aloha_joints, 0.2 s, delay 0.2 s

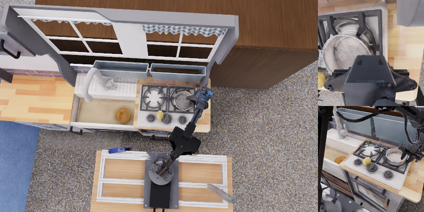R joints -28 27 2 12 67 -28, 335 -131 49, -1 22 -98, -5 -98 -21, 21. Camera 76 17 1045, 22 2 -98, 8 -100 0
[-0.485, 0.465, 0.039, 0.215, 1.170, -0.497, 0.37]

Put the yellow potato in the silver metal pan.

[-0.249, 0.193, 0.278, 0.061, 1.140, -0.534, 0.99]
